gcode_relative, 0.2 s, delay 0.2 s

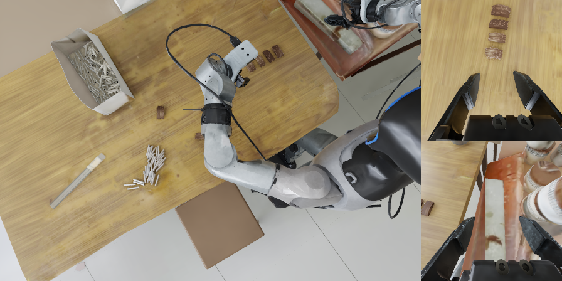R 354 -232 58, 66 14 -74, 21 -98 1, 76. L 341 87 26, 8 -56 -82, -99 -15 1, 54. Camera 116 299 742, 14 -7 -99, -50 -87 -1

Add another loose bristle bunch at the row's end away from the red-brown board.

T2 G91 G1 X-10.9 Y23.0 Z1.0 A1.3 B0.1 C6.1 S63.8
